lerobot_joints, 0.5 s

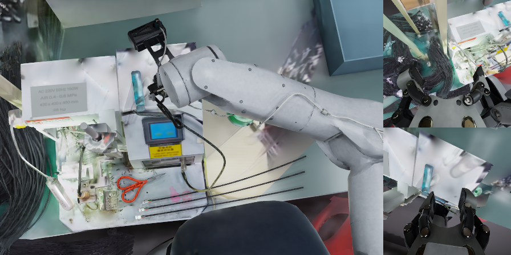R joints -1 -79 18 -82 -22 49 88, 479 44 309, 27 20 -94, 34 -94 -10, 59. L joints 103 -53 -146 -119 11 -32 -79, 354 454 360, 76 -31 -57, -37 -93 1, 121. Camera 186 39 1286, 19 -3 -98, -16 -99 0
{"right_j1.pos": -1.3, "right_j2.pos": -79.1, "right_j3.pos": 17.7, "right_j4.pos": -81.9, "right_j5.pos": -21.7, "right_j6.pos": 48.8, "right_j7.pos": 87.5, "right_grip.pos": 49, "left_j1.pos": 102.5, "left_j2.pos": -53.5, "left_j3.pos": -145.5, "left_j4.pos": -119.3, "left_j5.pos": 11.0, "left_j6.pos": -32.3, "left_j7.pos": -78.8, "left_grip.pos": 100}

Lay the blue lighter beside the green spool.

{"right_j1.pos": 7.8, "right_j2.pos": -100.2, "right_j3.pos": 7.0, "right_j4.pos": -53.2, "right_j5.pos": -13.0, "right_j6.pos": 48.0, "right_j7.pos": 87.0, "right_grip.pos": 48, "left_j1.pos": 102.5, "left_j2.pos": -53.5, "left_j3.pos": -145.5, "left_j4.pos": -119.3, "left_j5.pos": 11.0, "left_j6.pos": -32.3, "left_j7.pos": -78.8, "left_grip.pos": 100}
